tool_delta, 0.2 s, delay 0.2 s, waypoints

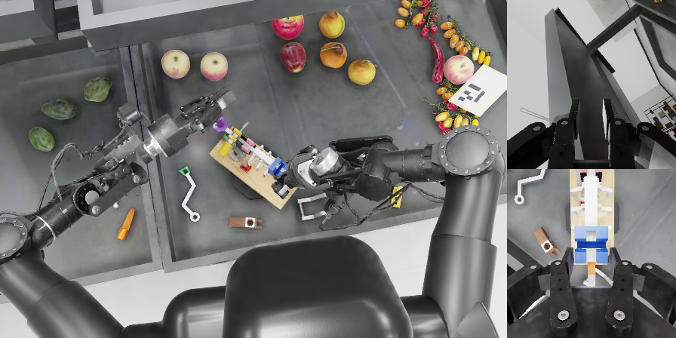R 74 1072 246, -27 94 20, 63 1 78, 45. L -55 869 356, 80 -1 60, -37 78 50, 27. Camera 1314, 0 97 23, 100 0 0

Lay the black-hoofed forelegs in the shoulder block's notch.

R495500477500501501499 L500500500500500500499
